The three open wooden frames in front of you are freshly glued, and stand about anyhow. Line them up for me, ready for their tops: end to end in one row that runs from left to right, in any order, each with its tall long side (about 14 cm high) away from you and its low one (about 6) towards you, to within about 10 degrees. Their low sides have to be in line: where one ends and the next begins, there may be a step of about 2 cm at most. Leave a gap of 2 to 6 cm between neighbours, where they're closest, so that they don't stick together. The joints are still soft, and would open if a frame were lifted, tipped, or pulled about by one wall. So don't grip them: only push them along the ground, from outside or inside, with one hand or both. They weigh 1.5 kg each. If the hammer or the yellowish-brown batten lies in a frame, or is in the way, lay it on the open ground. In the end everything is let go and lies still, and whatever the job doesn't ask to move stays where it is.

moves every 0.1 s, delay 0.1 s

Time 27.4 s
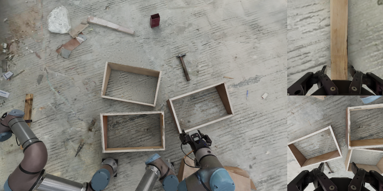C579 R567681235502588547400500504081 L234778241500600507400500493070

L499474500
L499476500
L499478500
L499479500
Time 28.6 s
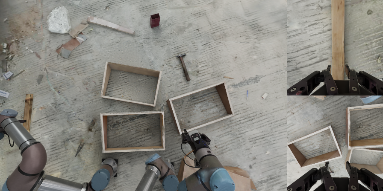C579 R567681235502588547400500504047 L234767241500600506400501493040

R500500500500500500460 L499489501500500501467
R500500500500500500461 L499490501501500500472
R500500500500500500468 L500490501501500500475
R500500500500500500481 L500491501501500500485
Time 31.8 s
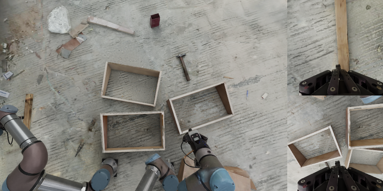C579 R567681235502588547400500504000 L240760249500600506400501499000

L574492575499519501500
L607490595499525501500
L585492573499520501500
L623490592499528501500
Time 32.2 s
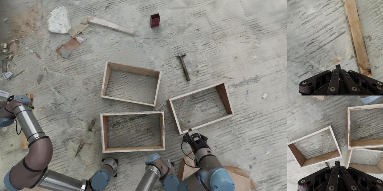C579 R567681235502588547400500504000 L263758273501600506402500519000

L598492570499522500500
L638491585499530501500
L610493564499523500500
L650491572499531501500
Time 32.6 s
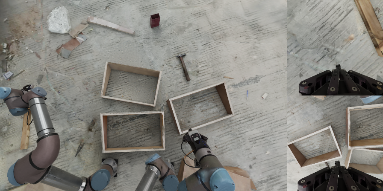C579 R567681235502588547400500504000 L286756290502600505407500536000

L618493553499524501500
L656492556499532501500
L621494540499525501500
L657494539499532501500
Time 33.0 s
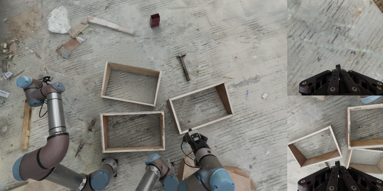C579 R567681235502588547400500504000 L322754307502600503419500559000

L621495527499525501500
L652495522499531501500
L616496514499524501500
L641497507499529502500
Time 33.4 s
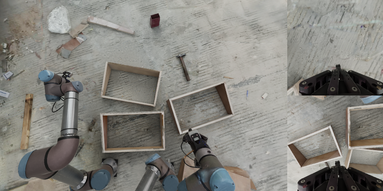C579 R567681235502588547400500504000 L355753315502600502435500576000

L607498502499522501500
L626498495499527501500
L633498486499529501500
L607499487499523501500
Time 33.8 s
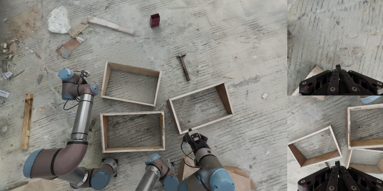C579 R567681235502588547400500504000 L384752316501600501453500588000

L605499482499523501500
L590500480500520501500
L573500482500517501500
L551500487500512501500
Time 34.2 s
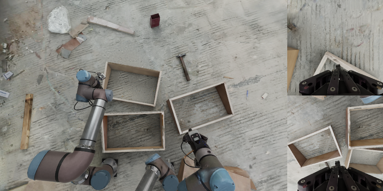C579 R567681235502588547400500504000 L410752312501600500471500596000

L531500492500508501500
L516500496500504501500
L508500498
L504500499
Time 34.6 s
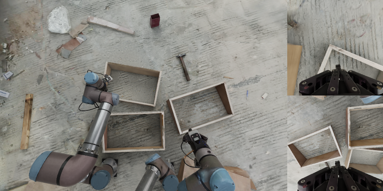C579 R567681235502588547400500504000 L419752309500600500478500598000

L502500500
hold
hold
R501499502
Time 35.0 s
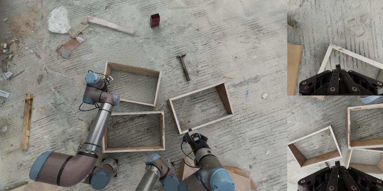C579 R567681235502588547400500504000 L420752309500600500479500598000

R503498508499500501500
R506496518498501502500
R509494531496501503500
R511495546494501504500
R512497563493502505500
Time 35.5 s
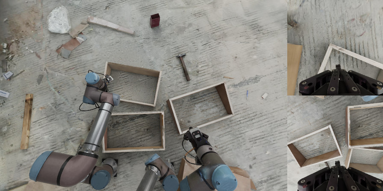C579 R568680238500589546400498504000 L420752309500600500479500598000

R510502580492502505500
R505510597490503505500
R497521612489503504500
R486534626489503503500
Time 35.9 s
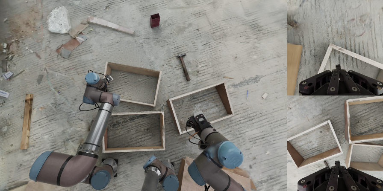C579 R571680256497592540400494506000 L420752309500600500479500598000

R486530600491502502500
R474542607491503501500
R462554611491503501500
R466545589493502500500
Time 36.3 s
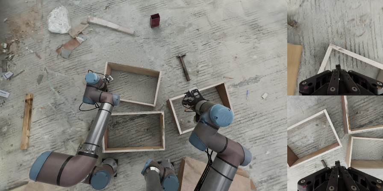C579 R567688282496595532401493509000 L420752309500600500479500598000

R453558597493503500500
R440570600493503499500
R449559579494502499500
R436570582494502498500
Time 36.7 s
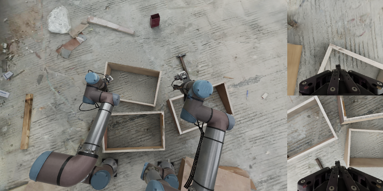C579 R557701306496597526401493512000 L420752309500600500479500598000

R427579580494502497500
R440564562496502498500
R432571561496502497500
R430573554496502497500
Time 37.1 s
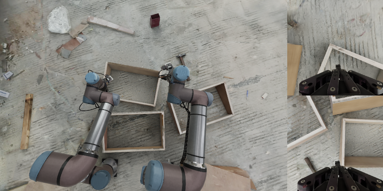C579 R542718324499598521401496514000 L420752309500600500479500598000

R429573550497502497500
R434568542497502497500
R448553530498501498500
R465536519
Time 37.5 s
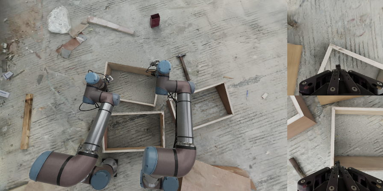C579 R526734336501598518401498515000 L420752309500600500479500598000

R479521511
R489511506
R494506503
R497503502
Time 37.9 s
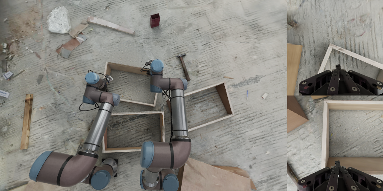C579 R519741340502598517401499516000 L420752309500600500479500598000

R499502501
hold
hold
hold
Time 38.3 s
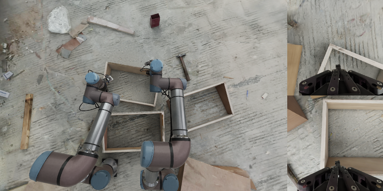C579 R519742340502598517401499516000 L420752309500600500479500598000

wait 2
R501501500 L499505499
R501503501 L498511498
R502505502 L497517498
R503507503 L495521498
R504508503 L494523497500499500500
R504508504 L494524497
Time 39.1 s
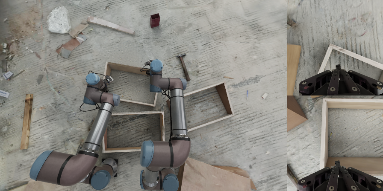C579 R519742341502598518401499516000 L420756309500600500479500598000

R504508504 L494524497
R504511504 L494522497
R504515505 L493520496500498500500
R504519505 L493519496
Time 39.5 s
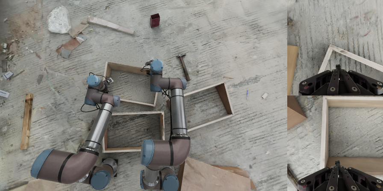C579 R520744342502598518401499516000 L418761308500600500478500598000

R504522505 L493518495
R504524505 L493518495
R504525505 L493517495
R504525506 L493517495500498500500
